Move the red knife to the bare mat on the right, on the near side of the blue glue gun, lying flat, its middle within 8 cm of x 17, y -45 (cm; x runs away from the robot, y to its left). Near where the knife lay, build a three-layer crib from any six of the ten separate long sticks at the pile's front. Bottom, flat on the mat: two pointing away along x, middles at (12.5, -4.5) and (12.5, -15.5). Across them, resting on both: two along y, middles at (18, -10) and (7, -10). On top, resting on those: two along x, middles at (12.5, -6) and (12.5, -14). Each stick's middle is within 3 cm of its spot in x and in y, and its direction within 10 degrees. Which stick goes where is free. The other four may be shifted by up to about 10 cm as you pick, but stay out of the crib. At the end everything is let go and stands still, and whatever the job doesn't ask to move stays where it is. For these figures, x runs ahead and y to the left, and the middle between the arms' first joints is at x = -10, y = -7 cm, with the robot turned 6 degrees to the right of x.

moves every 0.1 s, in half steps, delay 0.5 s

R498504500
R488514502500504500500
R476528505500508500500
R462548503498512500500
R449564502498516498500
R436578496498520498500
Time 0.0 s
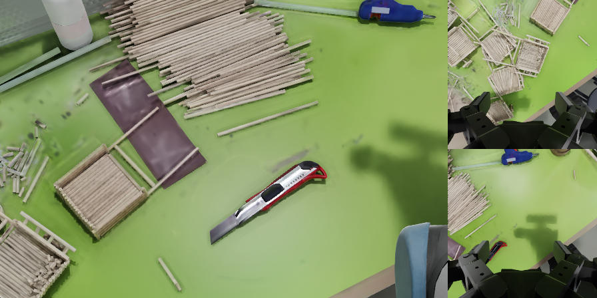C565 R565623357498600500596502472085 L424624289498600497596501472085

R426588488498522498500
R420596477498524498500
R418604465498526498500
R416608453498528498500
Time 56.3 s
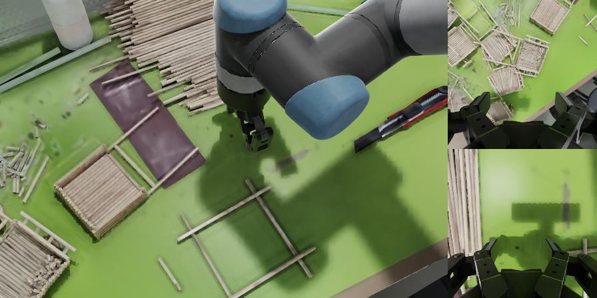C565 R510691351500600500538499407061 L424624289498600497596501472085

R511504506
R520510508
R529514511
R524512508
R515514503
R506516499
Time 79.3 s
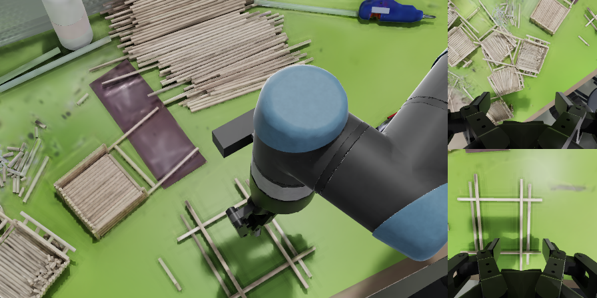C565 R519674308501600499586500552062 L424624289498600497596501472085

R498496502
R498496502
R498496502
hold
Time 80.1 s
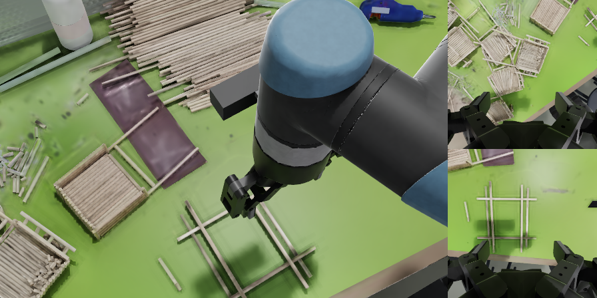C565 R518654308500600499586500552085 L424624289498600497596501472085

hold
hold
hold
hold
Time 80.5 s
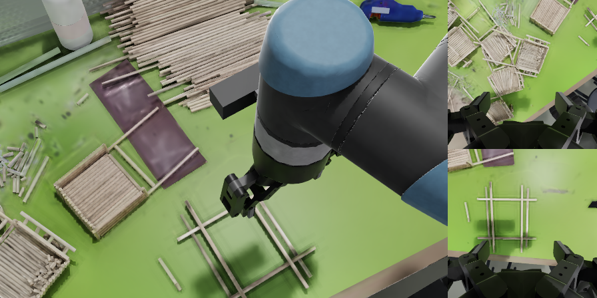C565 R518654308500600499586500552085 L424624289498600497596501472085

hold
hold
hold
hold
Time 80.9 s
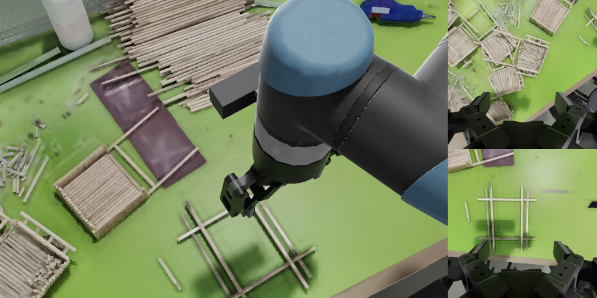C565 R518654308500600499586500552085 L424624289498600497596501472085

done
